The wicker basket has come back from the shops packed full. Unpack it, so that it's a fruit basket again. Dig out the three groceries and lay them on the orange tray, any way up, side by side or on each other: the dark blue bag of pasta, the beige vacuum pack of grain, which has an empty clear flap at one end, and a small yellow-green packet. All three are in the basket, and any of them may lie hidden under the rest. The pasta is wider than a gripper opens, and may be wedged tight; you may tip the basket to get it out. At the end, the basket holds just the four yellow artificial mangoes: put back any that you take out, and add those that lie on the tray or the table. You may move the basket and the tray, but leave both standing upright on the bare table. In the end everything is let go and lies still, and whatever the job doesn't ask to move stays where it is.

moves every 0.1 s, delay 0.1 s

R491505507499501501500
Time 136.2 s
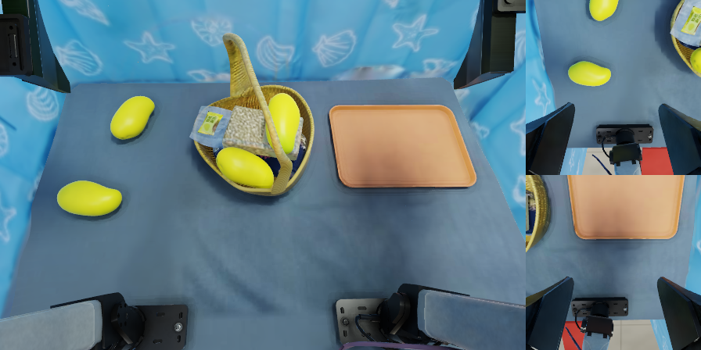C567 R571563308500589547600499502087 L435564306501589546600498501087

R482511513499502501500
R471518517497502503500
R467523518495503504500
R468522518495504504500
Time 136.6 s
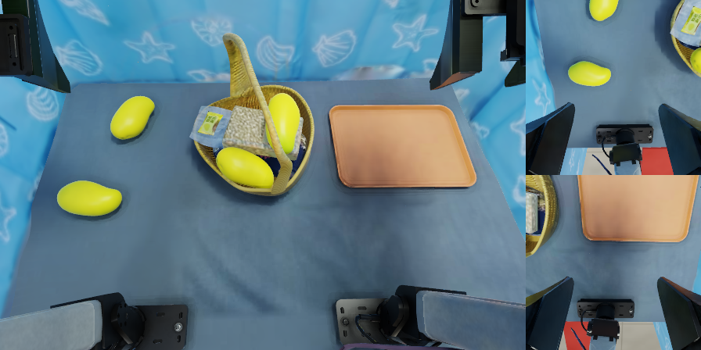C567 R561568312496590542600502504087 L435564306501589546600498501087

R467521517495505505500
R466521516494504505500
R464521515494504505500
R474517511495504504500
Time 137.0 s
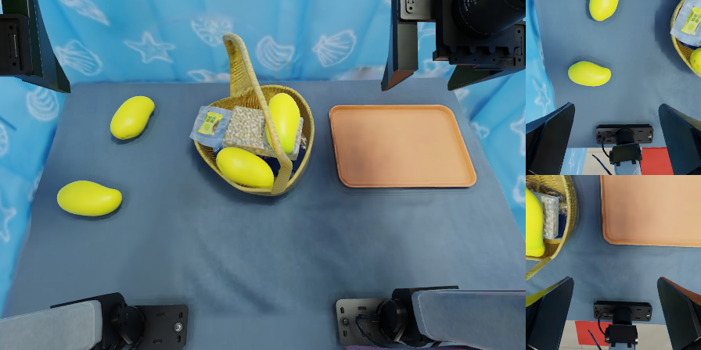C567 R551574316493593537600506504087 L435564306501589546600498501087

R473517511495503504500
R471518511494503504500
R464522512493502505500
R470518510494502504500
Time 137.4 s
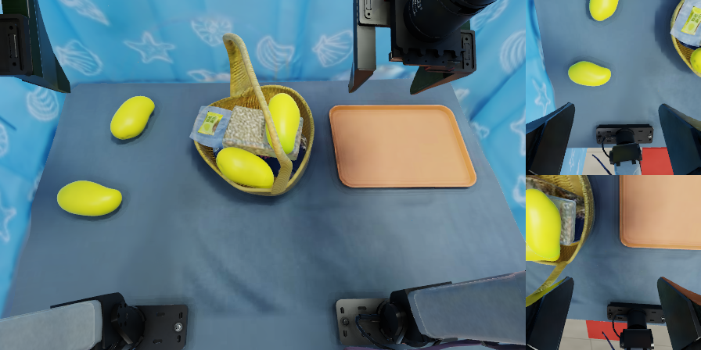C567 R542581319490595531600509503087 L435564306501589546600498501087

R470516511495502504500
R469516511495502505500
R466516512494501505500
R471511510496501505500
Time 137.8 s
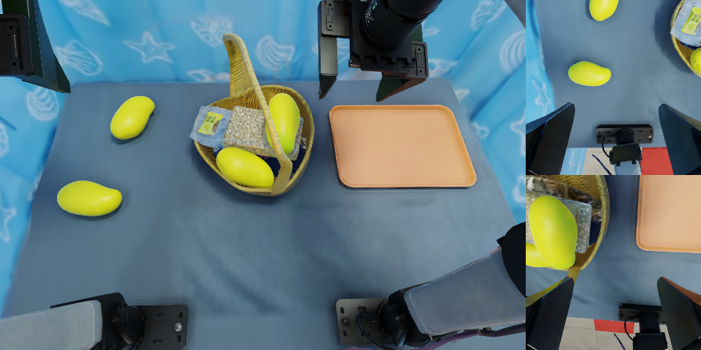C567 R534588321489597523599511502087 L435564306501589546600498501087

R474507509497502505500
R477503507497502505500
R477503507497501505500
R479504505497501505500
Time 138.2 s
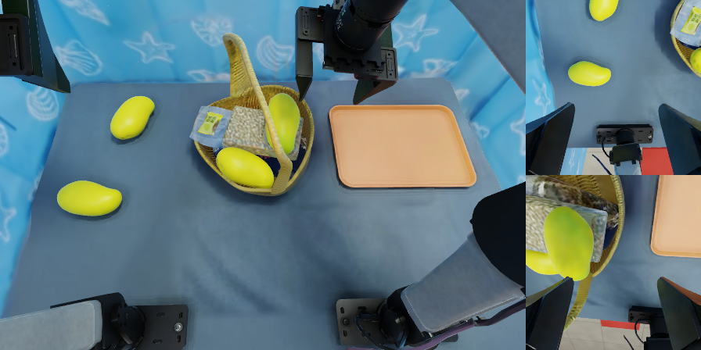C567 R528591324487597521599513500087 L435564306501589546600498501087

R482504502497501504500
R484502502497501504500
R487499502498500503500
R487500503498500503500
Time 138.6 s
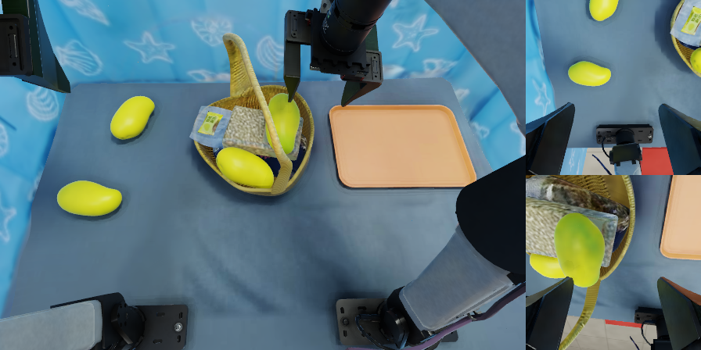C567 R524594325486597518599514499087 L435564306501589546600498501087

R487500501498500503500
R487502501497500503500
R488501501497500503500
R490500501498500503500
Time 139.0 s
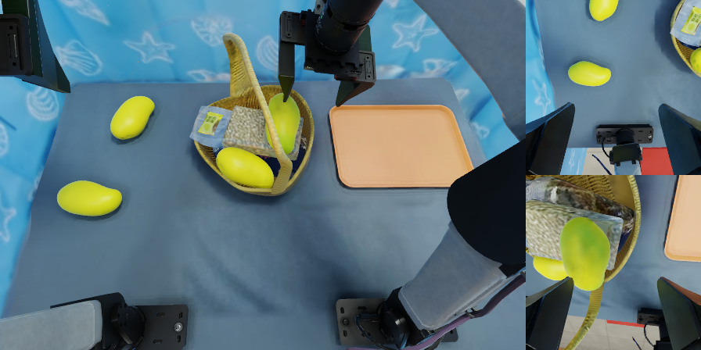C567 R523595326486598517599514499087 L435564306501589546600498501087

R492498499
R493497499
R493497499
R493497499
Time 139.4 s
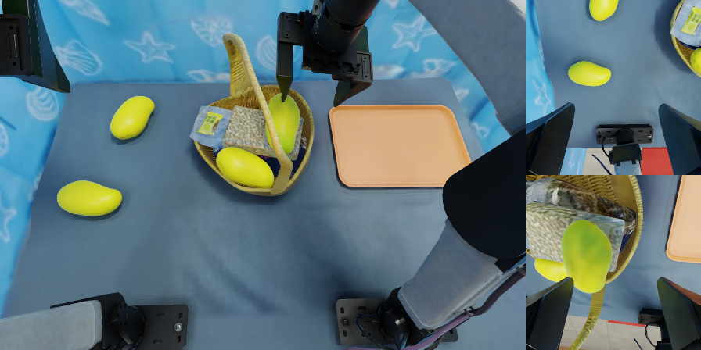C567 R522595326485597517599515499087 L435564306501589546600498501087

R494497499
R496499498
R499500497
R500501497
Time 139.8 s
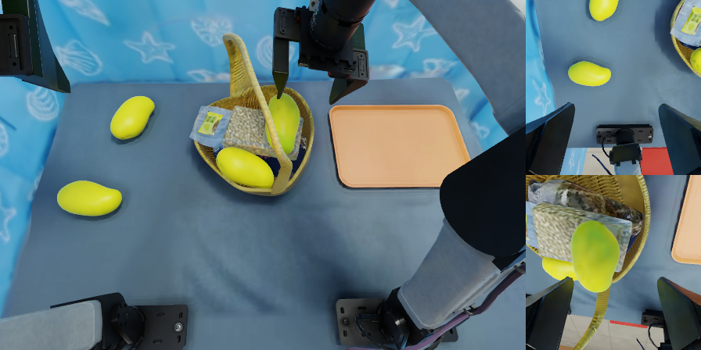C567 R520594327483597517598517499087 L435564306501589546600498501087

R501501497
R501500498
R501500498
R501500498
R501500498
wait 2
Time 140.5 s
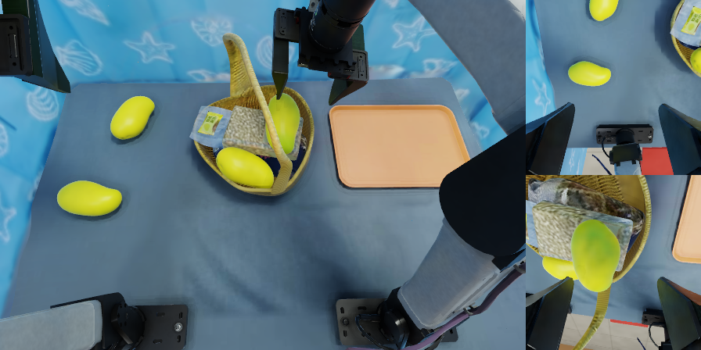C567 R520594326483597516598517499087 L435564306501589546600498501087

hold
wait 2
R493504502502500500500
R486509504504501500500
R480517501504501500500
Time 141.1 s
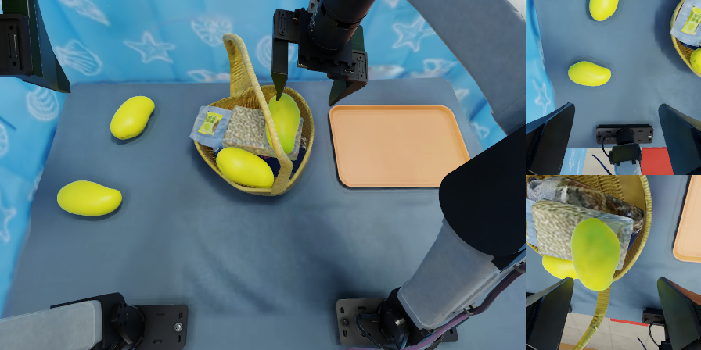C567 R519594325483597516598518499087 L435564306501589546600498501087

R478524499503501500500
R486518501503502500500
R490515504505502500500
R494514506505502500500
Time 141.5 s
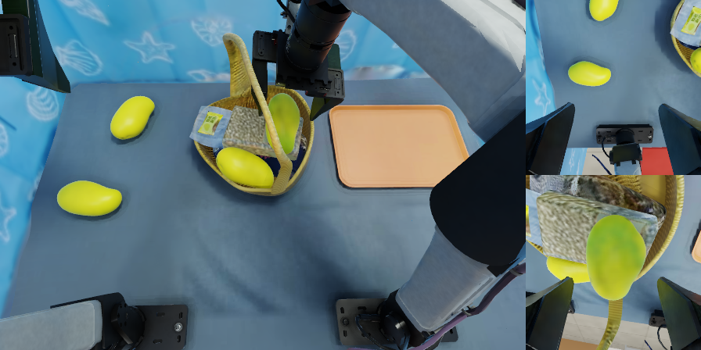C567 R512601323482597514598518500087 L435564306501589546600498501087

R495516504505502500500
R497514504505502500500
R498511505505502500500
R500508506506501500500
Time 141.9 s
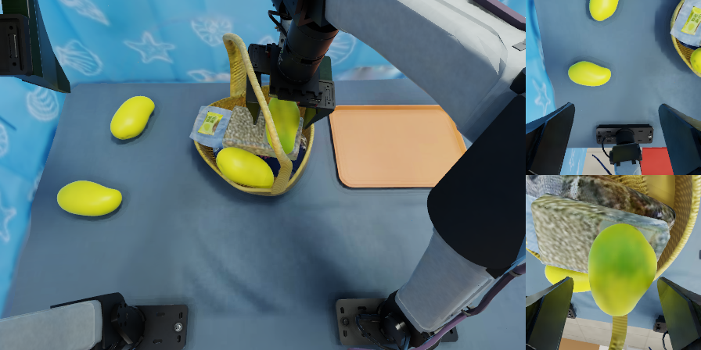C567 R510607321483598512598518499087 L435564306501589546600498501087

R500506506506501500500
R501506505505501500500
R502504504505501500500
R503502503504501499500
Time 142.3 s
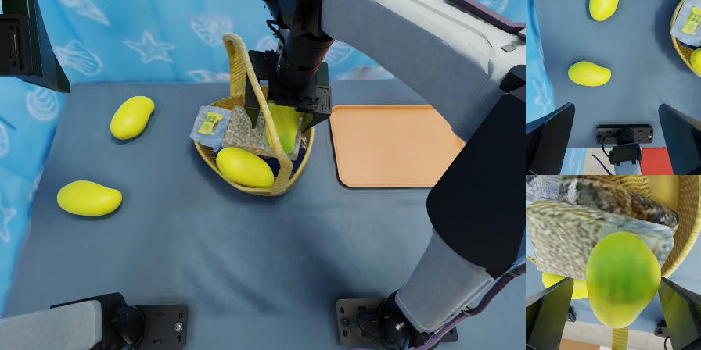C567 R510609321482598512598518499087 L435564306501589546600498501087

R504501500503501499500
R504499501504501499500
R504500501504501499500
R504499501504501499460
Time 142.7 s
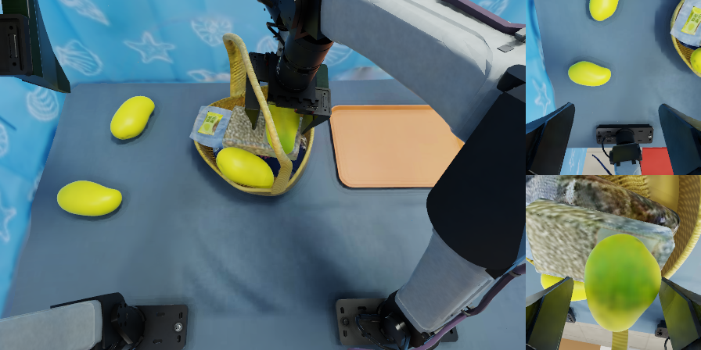C567 R510610321483598512598517499087 L435564306501589546600498501087

R504498502504501499460
R504497503505501499460
R504497503504501499460
R503496503504501499460
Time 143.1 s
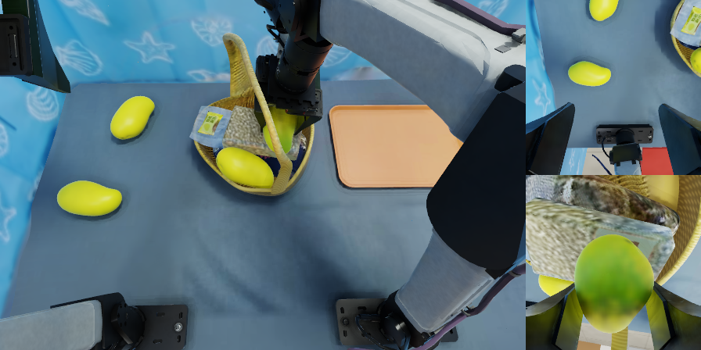C567 R510611321483598512599517499058 L435564306501589546600498501087

R503495503504500500460
R502495502503500500490
R501496502
R500497502
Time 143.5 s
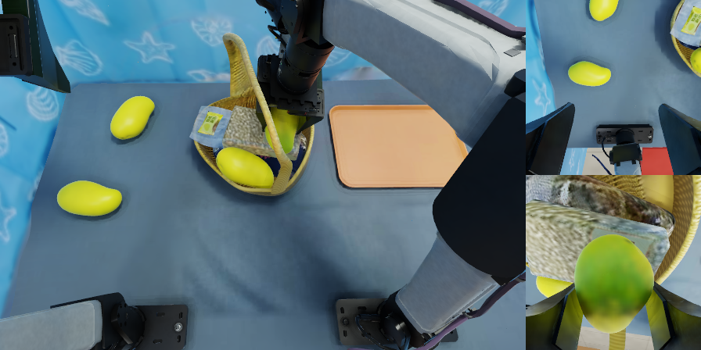C567 R511610321484598515599516499058 L435564306501589546600498501087

R499498501
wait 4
R505492496498500500490
R510485492497499500490
R522477491497498500490
R532471491498498501490
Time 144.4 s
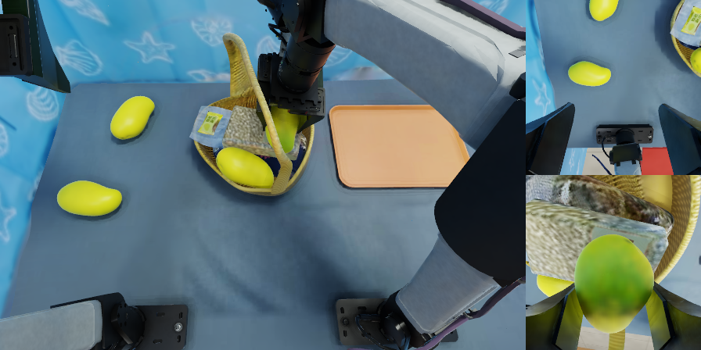C567 R512608321484598515599516500058 L435564306501589546600498501087

R542474490499496501490
R545480487499493502490
R537492483499486502490
R530505478498480501490
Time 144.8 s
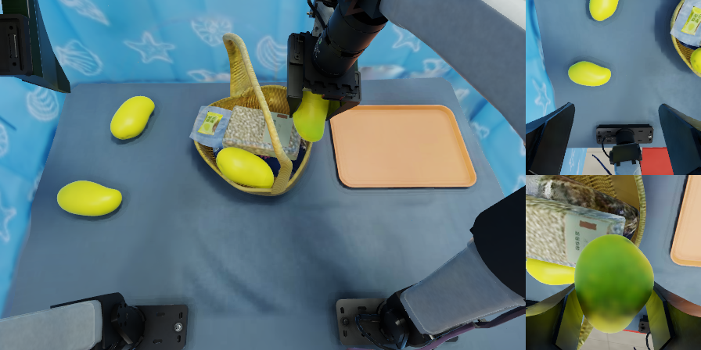C567 R526599322483596521598517502058 L435564306501589546600498501087

R522516472496475500490
R517520470496472500490
R516520470497471501490
R515518472499470502490
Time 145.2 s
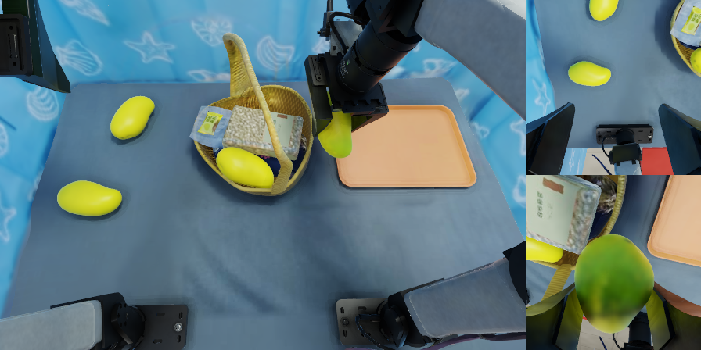C567 R533603312481597513596515524058 L435564306501589546600498501087

R515517474499470502490
R515518475499470502490
R515519474499470502490
R516519472498471503490
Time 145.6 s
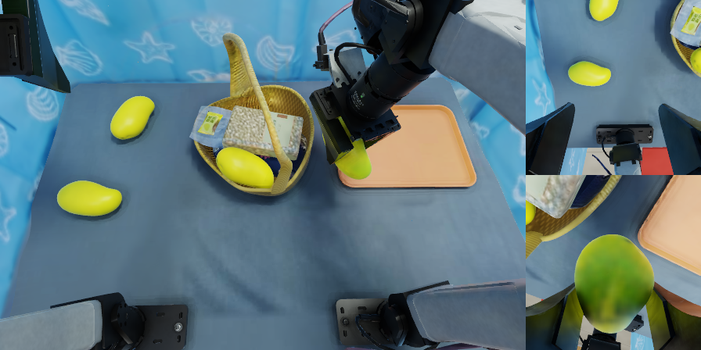C567 R539608304479598507586515549058 L435564306501589546600498501087

R516519471498471503490
R516518471497471503490
R516519470497470502490
R516519471497470502490
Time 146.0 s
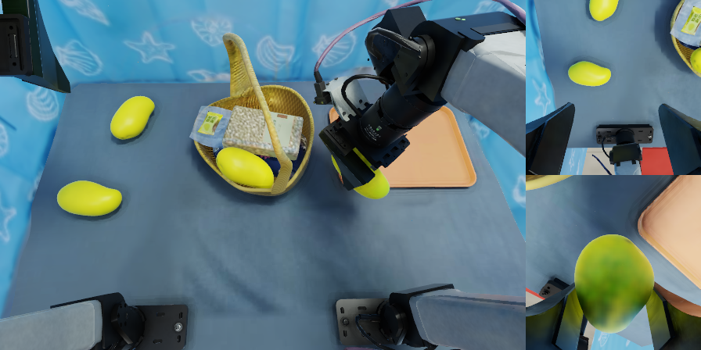C567 R545613295478598501570515570058 L435564306501589546600498501087

R516519474499471502490
R515519478500471502490
R513523480500474502490
R511527482500477502490
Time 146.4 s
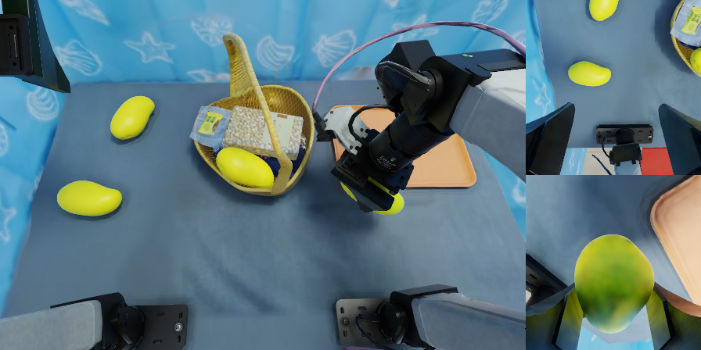C567 R551618288479598496549514586058 L435564306501589546600498501087

R508531485498483502490
R505529489498488502490
R502526494498492502490
R501518496498495502490
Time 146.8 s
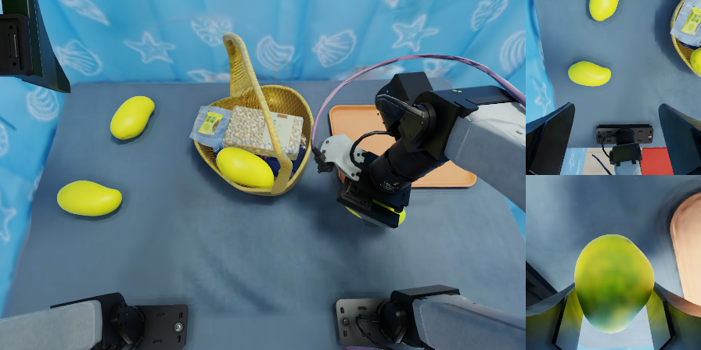C567 R553626285480598494536513592058 L435564306501589546600498501087

R501517495497497502490
R500517494496499502490
R500519491494500501490
R500519490493500501490
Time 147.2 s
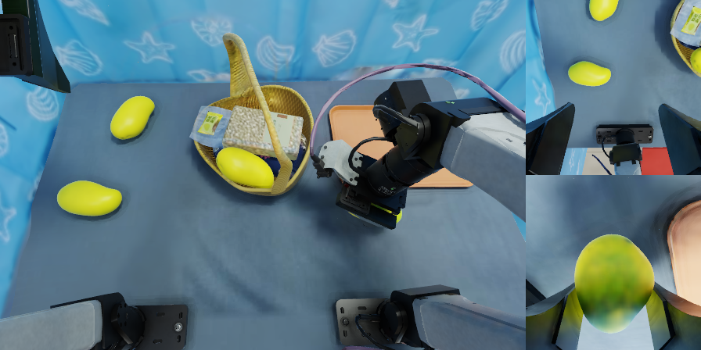C567 R553629286479598497534510593058 L435564306501589546600498501087

R500516490493500501490
R500515489493500501490
R500514488492500501490
R500513486491500501490
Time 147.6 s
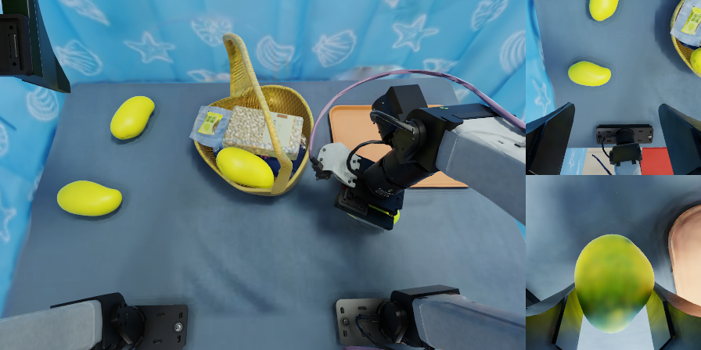C567 R553631286479598497534510593058 L435564306501589546600498501087

R501512483490500501490
R501510483490500501522
R500510484491500501522
R500509485491500501519
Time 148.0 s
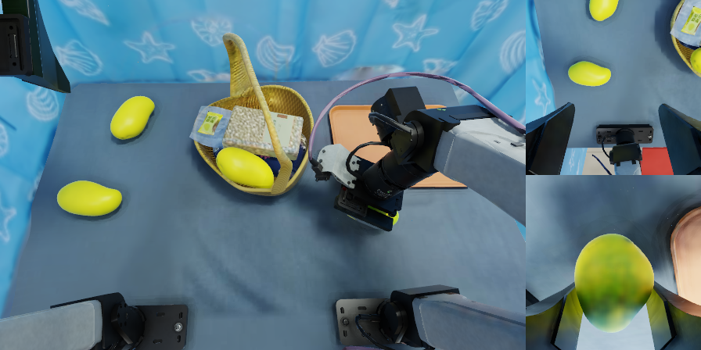C567 R553631286479598496534511593077 L435564306501589546600498501087

R500509485491500501500
R500509485491500501500
R500509485491500501500
R500508486492500501500
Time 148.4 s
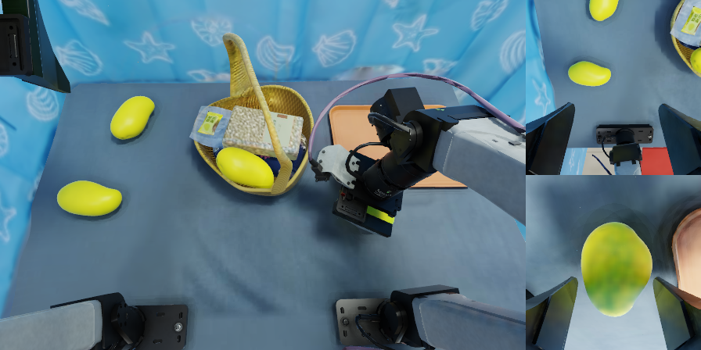C567 R553633285480598493534513593078 L435564306501589546600498501087

R500504489494500502500
R499501492496500502500
R499500494497500501500
R499500495
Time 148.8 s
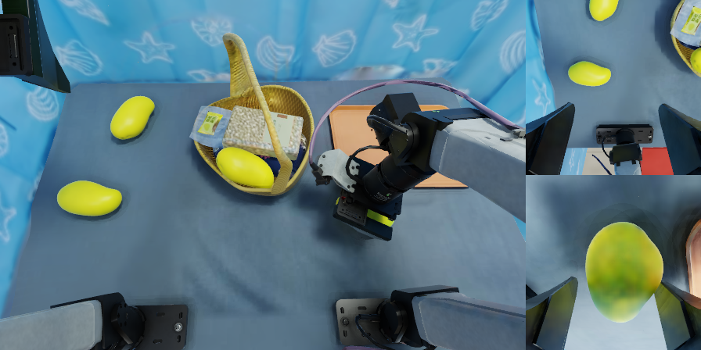C567 R553634283479597490535517592078 L435564306501589546600498501087

R499500496
R499500497
hold
hold
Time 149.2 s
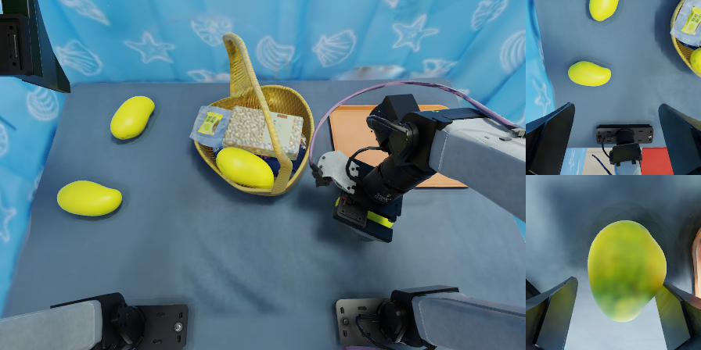C567 R553634282478597489534518592078 L435564306501589546600498501087

hold
hold
hold
hold
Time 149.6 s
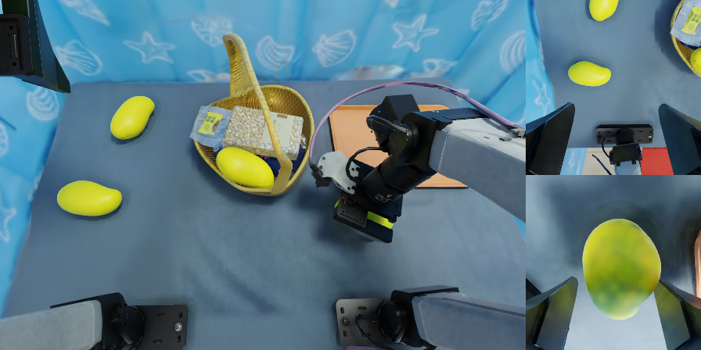C567 R553634282478597489535519592078 L435564306501589546600498501087

hold
hold
hold
R501486493497500500500
R501472485494500500500
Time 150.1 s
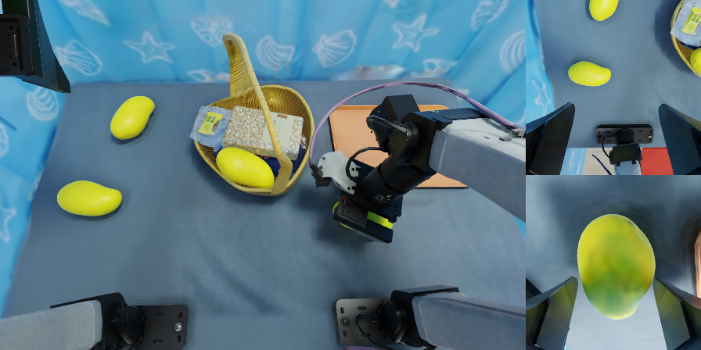C567 R553634281478597487535520592078 L435564306501589546600498501087

R499456489495500501500
R496442500500500503500
R492443513506499507508
R488449517508499511508
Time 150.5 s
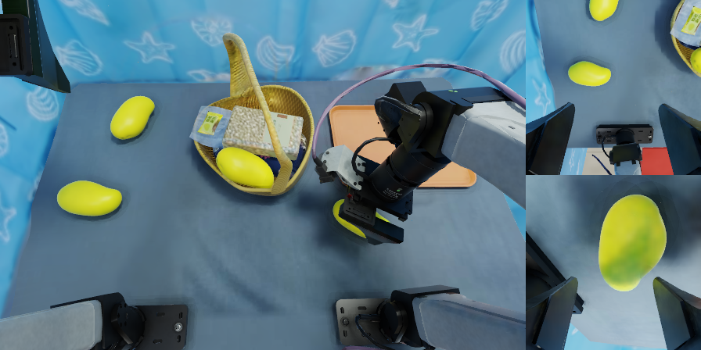C567 R552621281477596485534523591081 L435564306501589546600498501087

R485464525511498516505
R483474534515498519500
R480480539516497522500
R477483543517496524500
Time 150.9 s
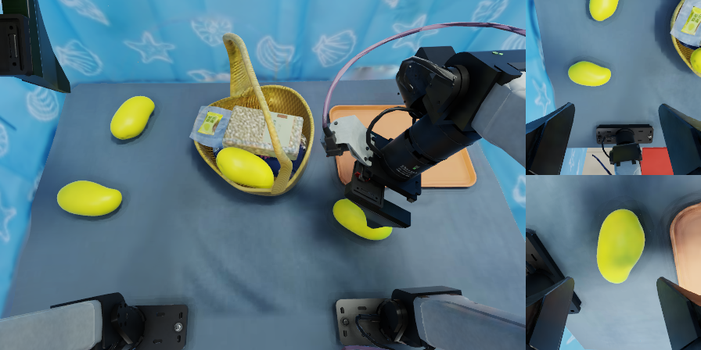C567 R549613286462592491531522593086 L435564306501589546600498501087

R476485548519496525500
R476486551520496525500
R475483554522496526500
R475481557524496527500
